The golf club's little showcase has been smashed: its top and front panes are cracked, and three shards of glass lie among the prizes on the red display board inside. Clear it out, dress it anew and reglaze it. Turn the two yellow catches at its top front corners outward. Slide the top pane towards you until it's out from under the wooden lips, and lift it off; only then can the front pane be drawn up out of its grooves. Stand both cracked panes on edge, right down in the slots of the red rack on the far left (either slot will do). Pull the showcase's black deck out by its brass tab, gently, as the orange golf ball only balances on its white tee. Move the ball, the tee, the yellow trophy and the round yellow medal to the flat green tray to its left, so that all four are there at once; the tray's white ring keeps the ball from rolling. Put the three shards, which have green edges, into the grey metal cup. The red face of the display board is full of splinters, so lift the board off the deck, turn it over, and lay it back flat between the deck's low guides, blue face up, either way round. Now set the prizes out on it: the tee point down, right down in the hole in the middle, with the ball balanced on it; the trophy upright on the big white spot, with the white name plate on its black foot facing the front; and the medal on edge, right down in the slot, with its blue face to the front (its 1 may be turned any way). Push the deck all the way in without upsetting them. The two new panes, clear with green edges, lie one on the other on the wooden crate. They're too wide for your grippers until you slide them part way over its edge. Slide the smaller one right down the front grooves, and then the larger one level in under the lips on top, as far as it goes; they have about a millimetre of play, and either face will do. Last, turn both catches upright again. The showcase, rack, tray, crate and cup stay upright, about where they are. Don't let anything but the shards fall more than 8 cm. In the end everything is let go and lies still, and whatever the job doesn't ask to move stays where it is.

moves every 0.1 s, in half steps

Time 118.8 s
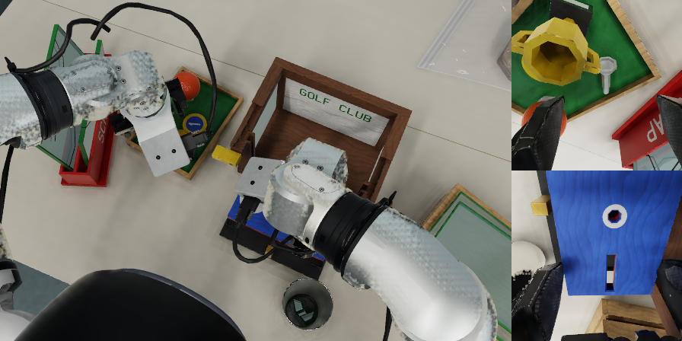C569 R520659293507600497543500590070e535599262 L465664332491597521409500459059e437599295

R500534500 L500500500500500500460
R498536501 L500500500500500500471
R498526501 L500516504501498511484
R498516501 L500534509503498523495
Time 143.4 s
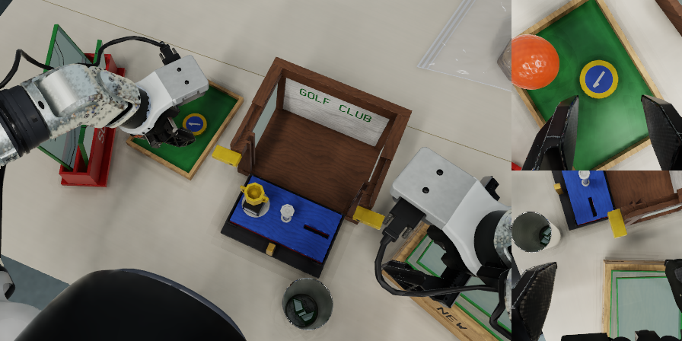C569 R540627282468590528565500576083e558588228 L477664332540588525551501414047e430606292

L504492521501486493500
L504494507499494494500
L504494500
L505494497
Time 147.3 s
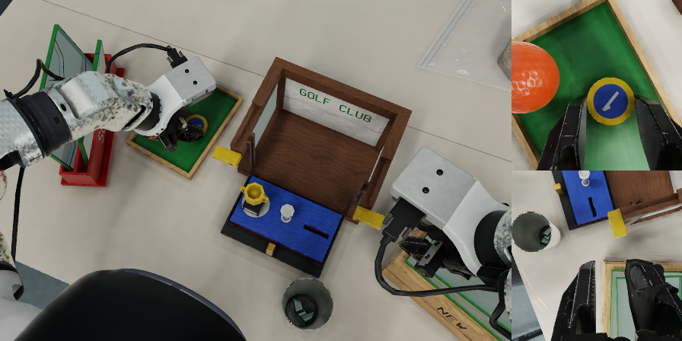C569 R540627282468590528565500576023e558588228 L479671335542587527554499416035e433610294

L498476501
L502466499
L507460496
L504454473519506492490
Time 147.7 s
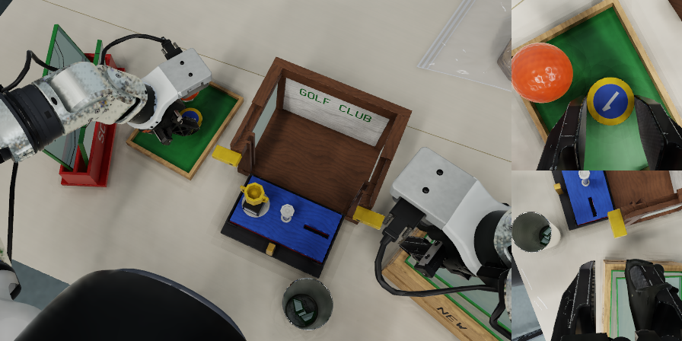C569 R540627282468590528565500576023e558588228 L477666335540587529555502417035e430607292

L499450451537510485490
L506436413559518476490
L515420395576522469490
L539414371584528463490
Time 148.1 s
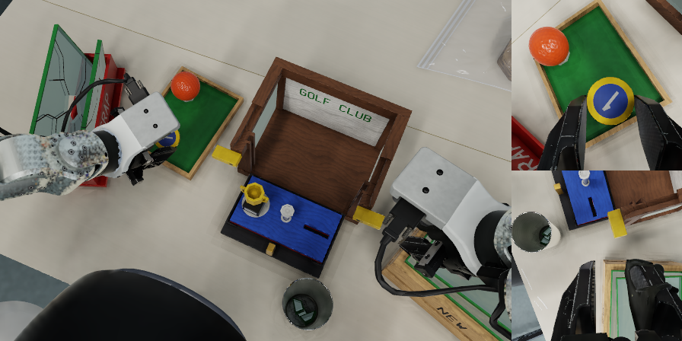C569 R540627282468590528565500576023e558588228 L472658322548569555552528419035e417601281

L543414367588530461490
R485504506504496512500 L549426373585530460490
R470508511508490520500 L545434388586528462490
R438514524514480536500 L558444409587524464490
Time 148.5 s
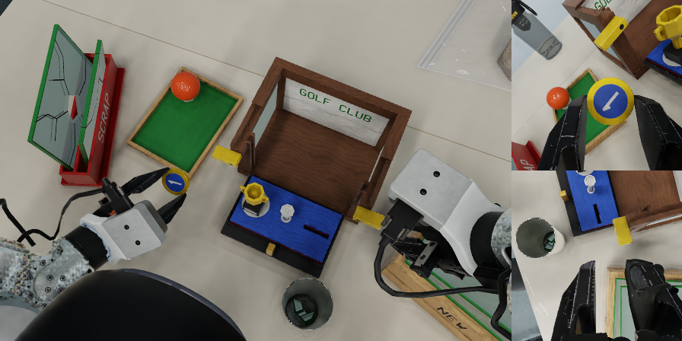C569 R537629283460587528562503578023e559590228 L479647303567524570549557434035e415606277

R415514536520474546500 L570452423588522470490
R398514542520474546500 L597464456574516477490e541646501
R399512544519480540500 L611474483561510486490e565630500
R412508539515486528500 L604480504543506491490
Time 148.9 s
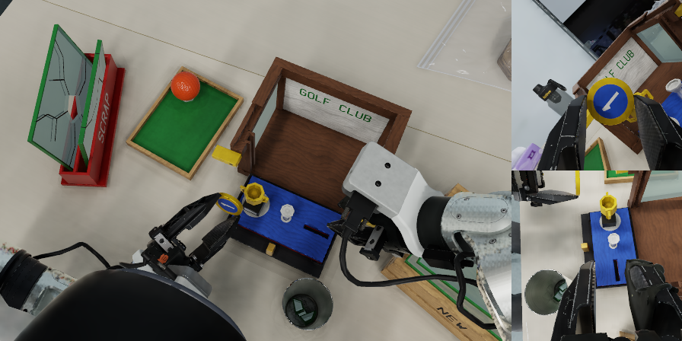C569 R521633290436572528549510587023e559597233 L497641295574484565555571456035e422630278

R431508532509494518500 L588488508530504498490
R456504523506498511500 L557498506516502501490
R471502513502500508500 L540500499509502500490
R488500506 L519502497
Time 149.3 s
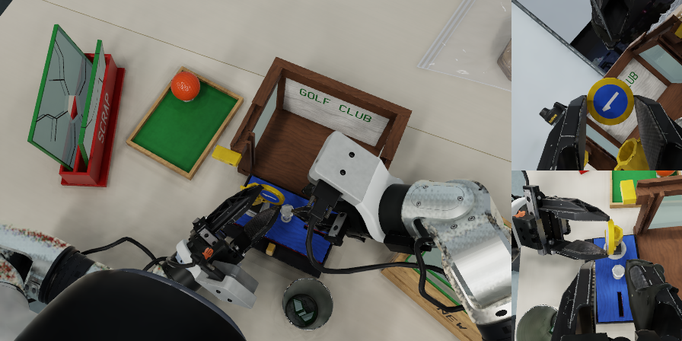C569 R513635294432567529547510588023e557600238 L507640297574476562555575464035e431637280

R492498502 L511498492
L504498491
R497498499 L504496491
R496498497 L504496491
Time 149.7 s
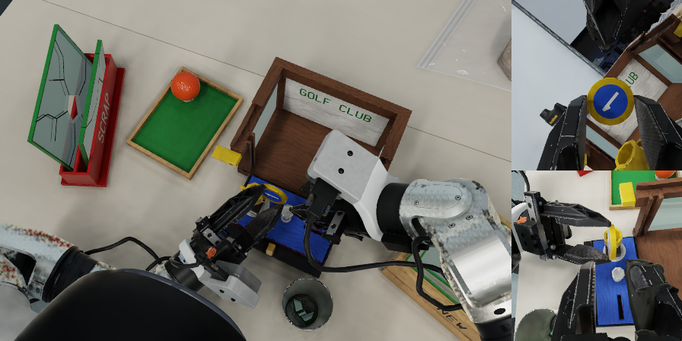C569 R512635294431566529547510588023e557601238 L507641297574476562554576465035e432637280

L506496490
L504496491
L503498494
L502498495
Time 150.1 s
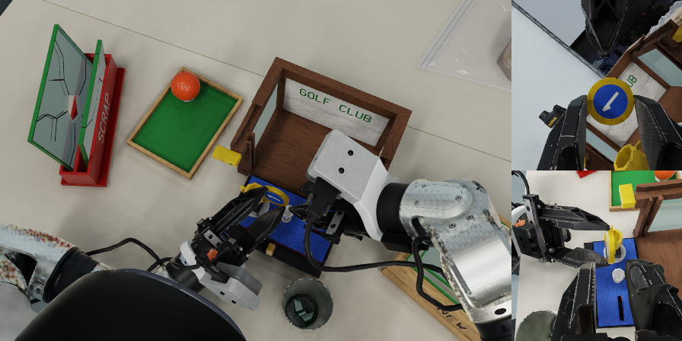C569 R512634294431566530547510588023e557601238 L508640297575475562555576464035e432637280

hold
hold
hold
hold
R492510506502498499500
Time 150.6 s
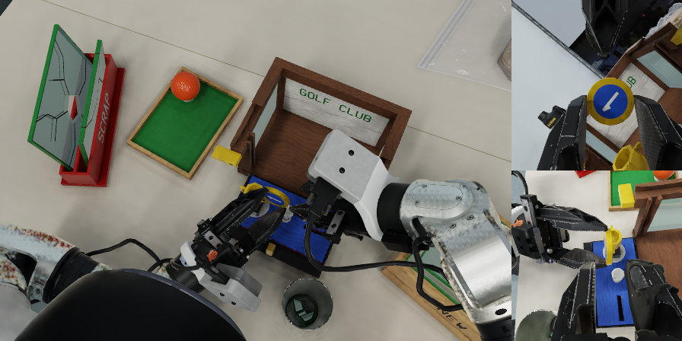C569 R512634294431566530547510587023e557601239 L508640296575475561555575463035e432638280

R483518511
R476526515504496498500
R477532517
R481528515
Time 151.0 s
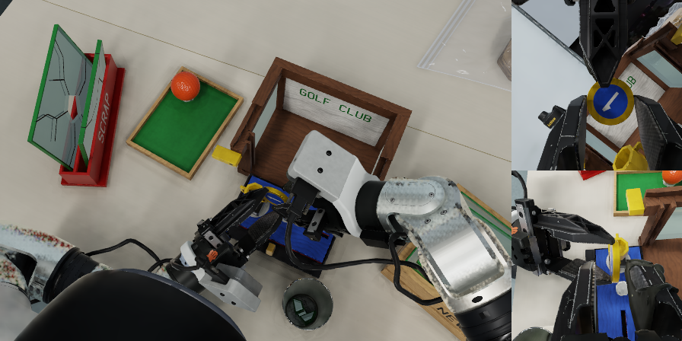C569 R507638296429565528545510589023e556603241 L508640296575475561555575463035e432638280

R486524512
R492514506
R496508502
hold
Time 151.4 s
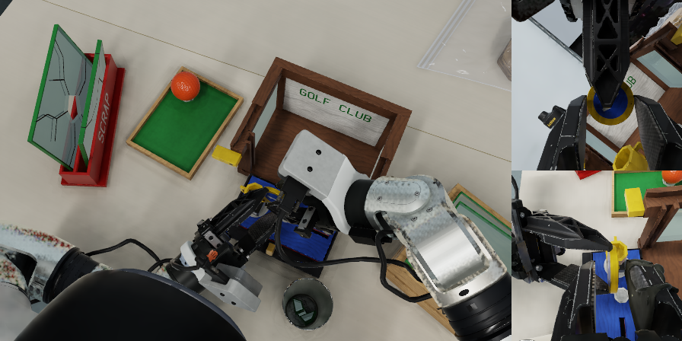C569 R506640297430565529545509589023e555605243 L508640296575475561555575463035e432638280

hold
hold
hold
hold
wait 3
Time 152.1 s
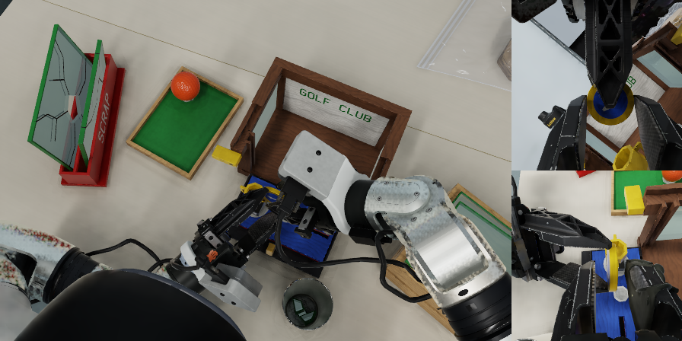C569 R506641297430566529545509589023e555605243 L508640296575475561555575463035e432638280

R498500501501498502477
R498500501501498502477
R500500500500500500490
hold
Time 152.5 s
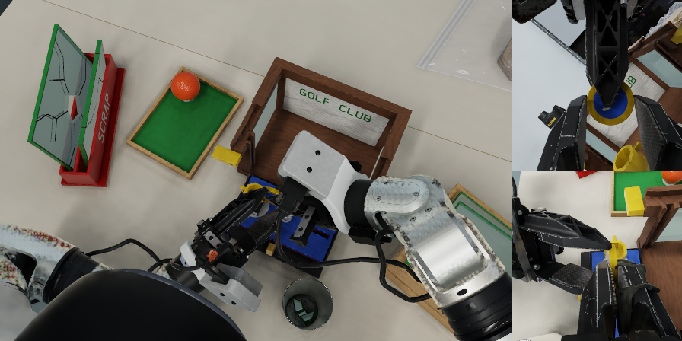C569 R506641297430565529545509589005e555605243 L508640296575475561555575463035e432638280

hold
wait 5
L485506490500500500527
L470510477500500500527
L435516466498496501518
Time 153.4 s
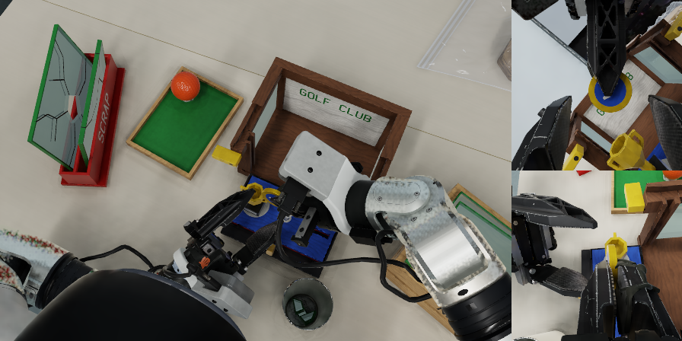C569 R506641297431566529546509589005e555605243 L504642294575476562554575463058e429637278

R497496504 L410520461495492503500
R506490499 L396524509478478505500
R515482494 L402522558462468504500
R518476486489496488496 L418526602448460500500
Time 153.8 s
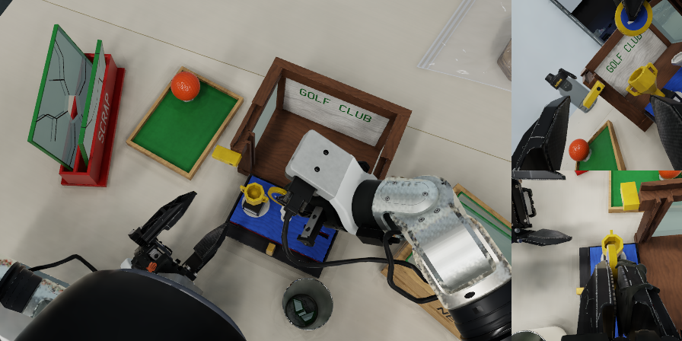C569 R508639297432567529546508588005e555603243 L487646298567488574557572460060e419629275

R516472483476496476496 L432528619441458495500e471446501
R518480479463500456496 L445534628433462479500e482456505
R526496477454506443496 L447536636430464469500
R530512480458508432496 L456532631433468458500
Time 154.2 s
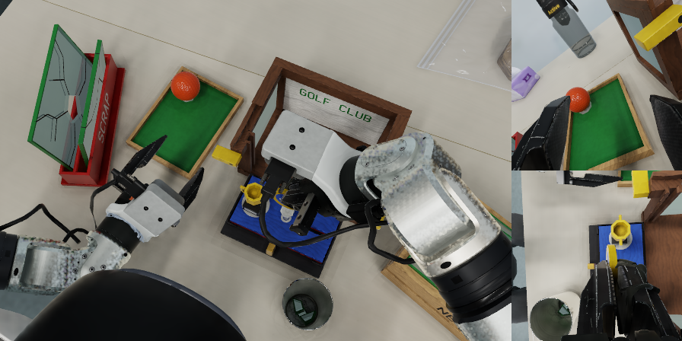C569 R510634294451586513545512589005e549592249 L478652318551514585572547449060e416621277

R540528486462514427496 L459528621437470454500
R551562478471514427496 L465526611447472455500
R555584467481510429496 L468522607452474460500
R558598477489498440496 L480520596466480470500
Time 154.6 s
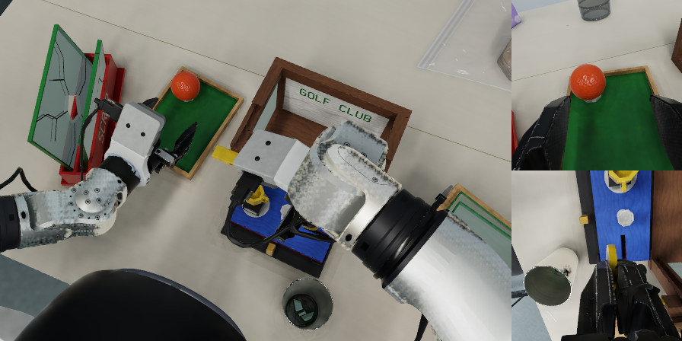C569 R516644289491600499552506585005e539589258 L474658336545531584586510450060e417620279

R549602490492486450496 L489520587475484479500
R537574519493484465496 L495516564488490490500
R525548534494484476496 L493510547495492498500
R520528530497492486496 L491500530500494500500
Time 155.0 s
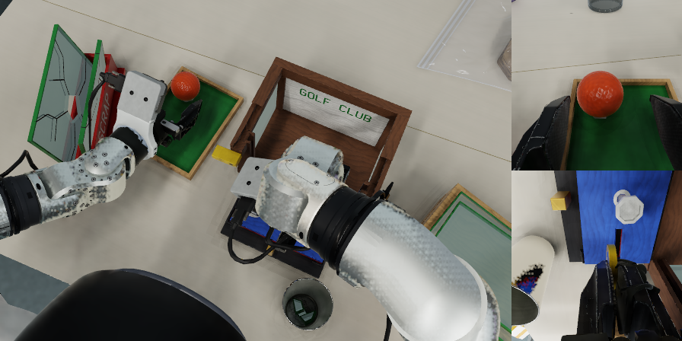C569 R519656292510599495543501590005e533594262 L475661344544535583588500453060e421624282

R517524516500498491496 L491494521
R513514504 L490492515
R510510502 L491492514
R508504503 L491492514
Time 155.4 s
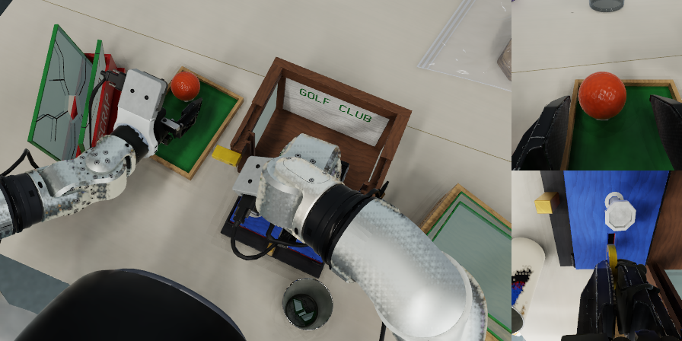C569 R520658293511599494543500590005e532595263 L475661345544535583588500453060e422624282

R507504501 L491492514
R506504499 L494492510
R506504499 L495494507
R506504499 L497496504
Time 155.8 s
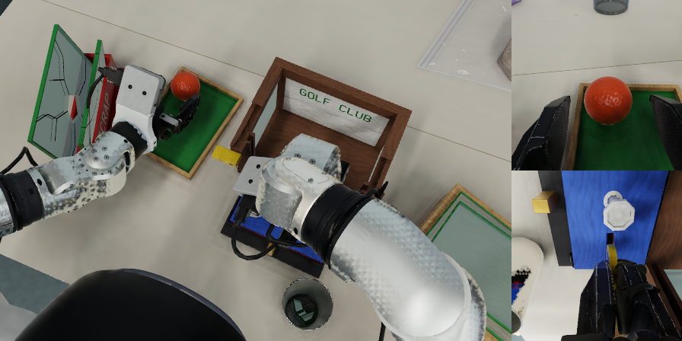C569 R521659293512599494542500591005e532596263 L474661346543534584589500455060e422624282

R504502500 L496498502
hold
hold
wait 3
R500502500 L506514508
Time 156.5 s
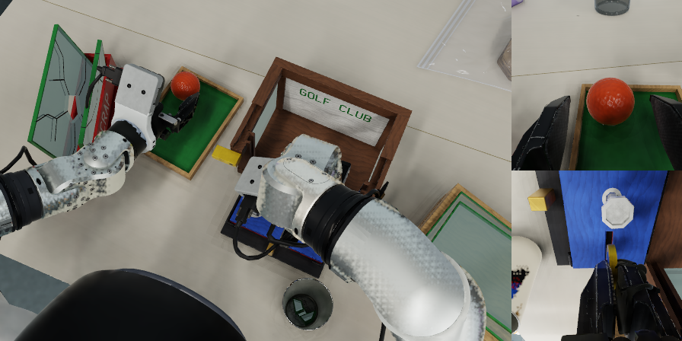C569 R521659293512599494543500590005e532596263 L474661346542534584589500455060e422624282

R501506502 L514526518
R501508502 L517534523
R501508502 L513534520
R501506502 L506522512
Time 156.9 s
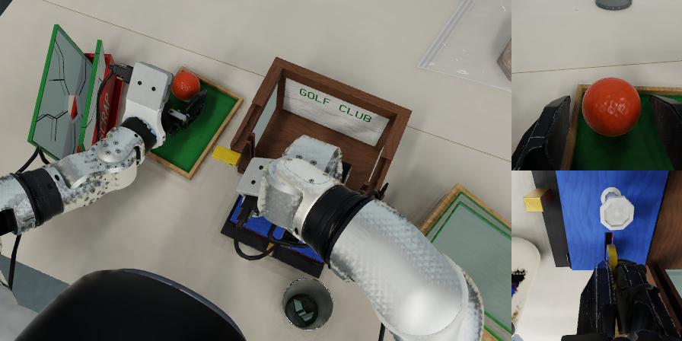C569 R521660293512599494543500590005e532596263 L476665350542535584590499456060e426628283

L505512504
L504504500
L507502496
L507500496
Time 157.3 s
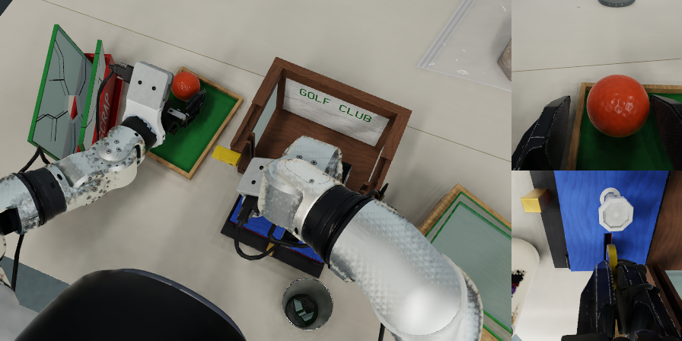C569 R522660293512599494543500590005e532597263 L475666351541535584590500456060e427628284

L507500496
L507500496
L505500497
L504500498
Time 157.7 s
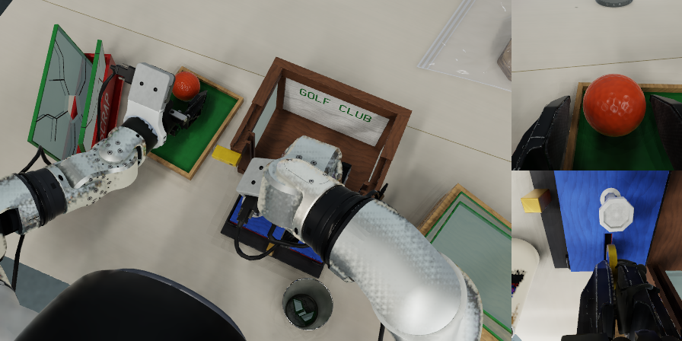C569 R521660293512599494543500590005e532597263 L476666350542535584589500455060e427629284

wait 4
R498500501
R498502501
R498504501
R499504498
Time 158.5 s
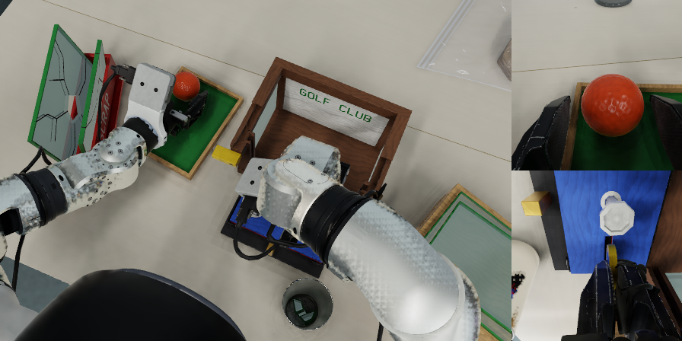C569 R521661293512599494543500590005e531597263 L476666350542535584589500455060e427629284

R499504498
R497502499
R497506499
R498510501
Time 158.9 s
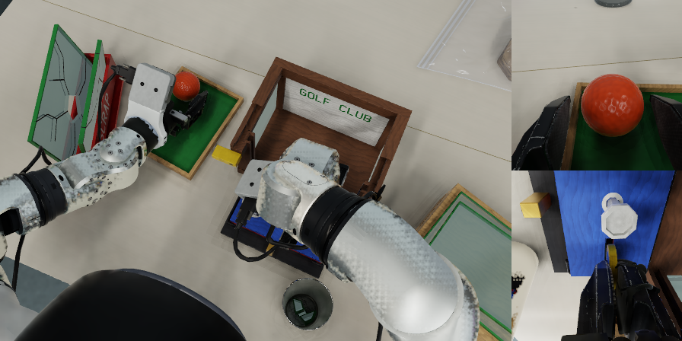C569 R521662293512599494542500591005e531598263 L476666350542535584589500455060e427629284

R498512501
R497510504
R499506503
hold
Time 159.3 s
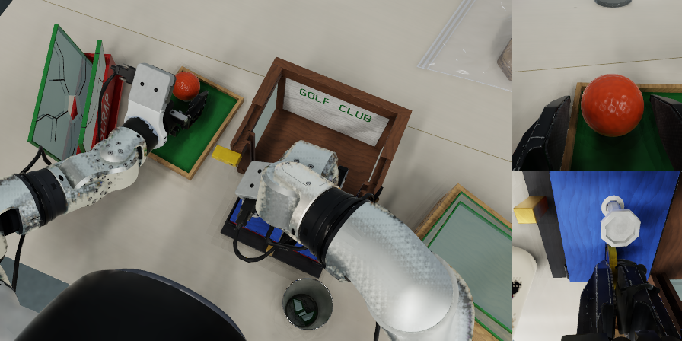C569 R521663293512599494543500590005e531599264 L476666350542535584589500455060e427629284

hold
hold
R500500500500500500514 L500500500500500500473
R500500500500500500512 L500500500500500500473
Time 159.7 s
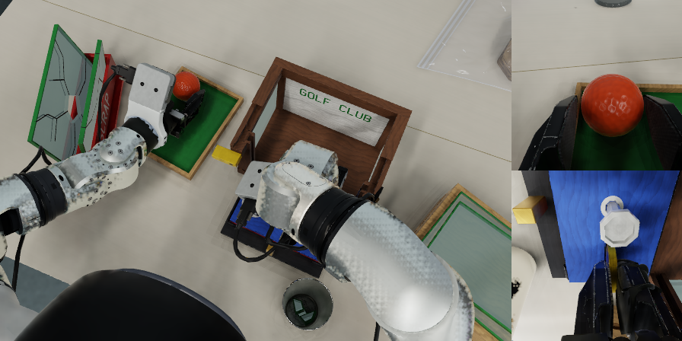C569 R521663293512599494543500590011e531599264 L476666350542534584589500455045e427629284

R499500498500502500508 L501500502500500500485
L500500500500500500492
L498500501500498500492
L498500501500498500492
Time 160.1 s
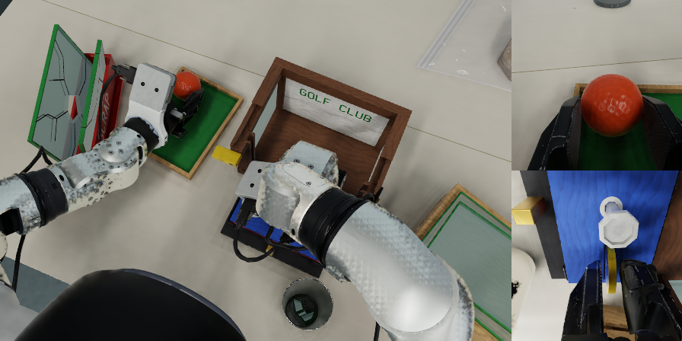C569 R521663293512599495543499590016e531599264 L477666350543534584589500455042e426628284

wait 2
R497484499 L500482500
R496468502 L500462500
R499442498 L501426481496510502490
R502426495502502504500 L502400465495520503490
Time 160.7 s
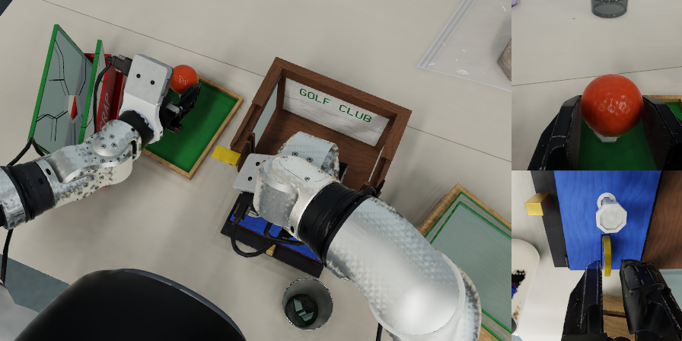C569 R521657294513599496543498590016e532594262 L476658349544535582588502452042e423622283

R508418480504502507500 L514384441491532505490
R512418471506504511500 L524382429489540506490
R516414458512508523500 L540392413485556510490
R516410453518512534500 L550404406482566516490
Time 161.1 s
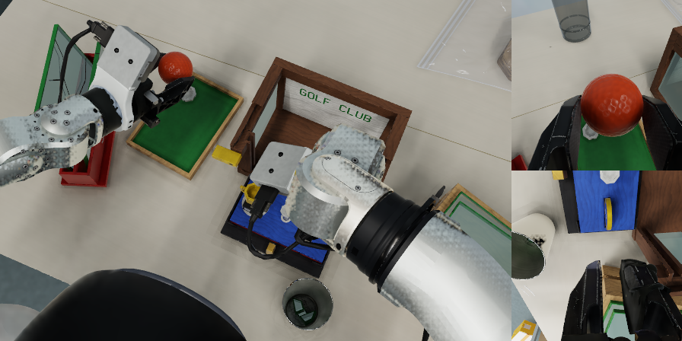C569 R525641289503600501549497587016e540585254 L479637338562542567572505430042e417604281

R513422451527516547500 L559434406479572520490
R506436456531518551500 L557458411479572525490
R504452464530516548500 L558476413481572533490
R498458474528512540500 L554480418487570540490
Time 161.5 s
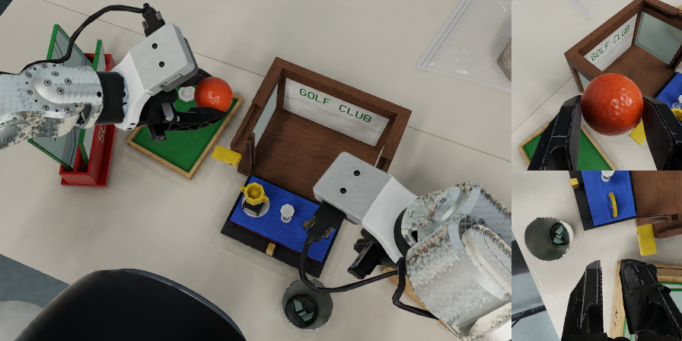C569 R530631281478596519563499578016e554585237 L493626320579556527529505404042e421600284

R494468485522508529500 L555502415487564552490
R493480490515504519500 L553516416489556557490
R492488497507498510500e502494478 L551564428490542555490
R496494500503498505500e499492489 L545598443494530548490
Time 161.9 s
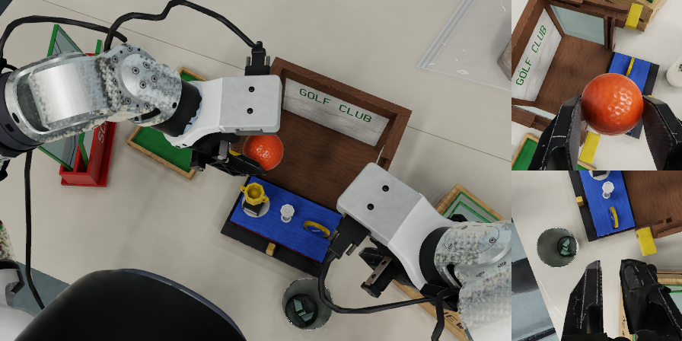C569 R529627279469591528565499576016e557586229 L506630303563578496489503401042e438600295

L532604463495518534490
L526584480501510520490
L520566492502504512490
L522558491502504508490
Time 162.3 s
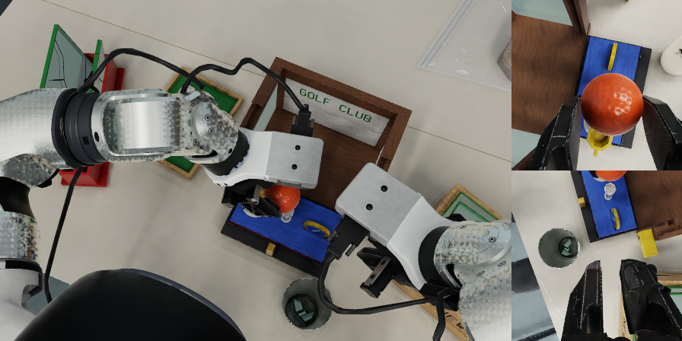C569 R529627279468591527564500577016e557585229 L511645297551585489480500402042e447606298

L518544495501502506490
L512534498502500504490
L508516503
L505506502
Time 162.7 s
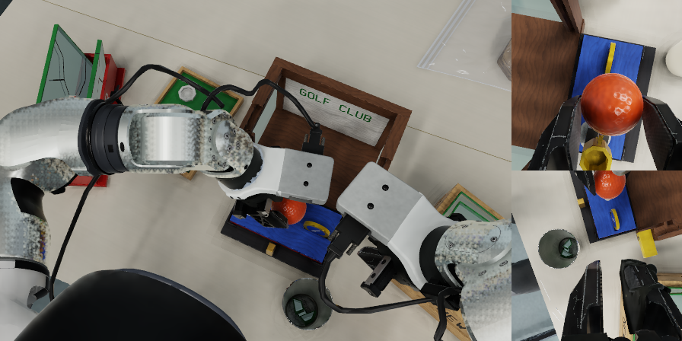C569 R529627279467590528565500576016e557585229 L512651296549587489478500402042e450608298

L503500505
L502500504
L502500504
L502498504
hold
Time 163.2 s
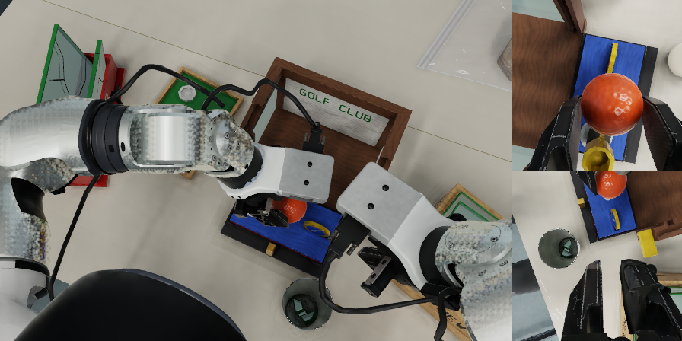C569 R529627279467590527565500576016e557585229 L513651296549587489479500402042e450609298

hold
hold
hold
R525506505500504500540 L501504502
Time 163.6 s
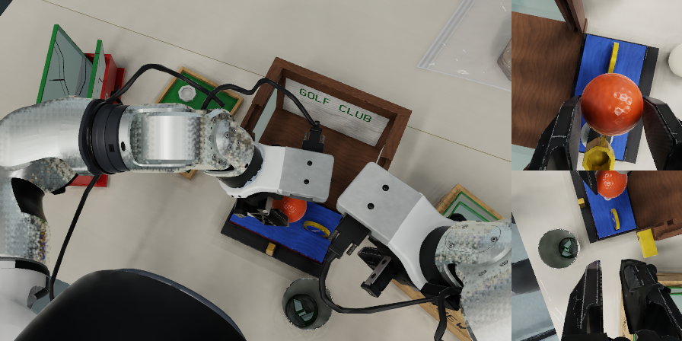C569 R529627279467590527565501576023e557585228 L513651297549587490479500402042e450609298

R549512511499506503540 L501510502
R593520519499512503540 L501514502
R622526526499514503534 L498514501
R639532529499518503521 L500514500
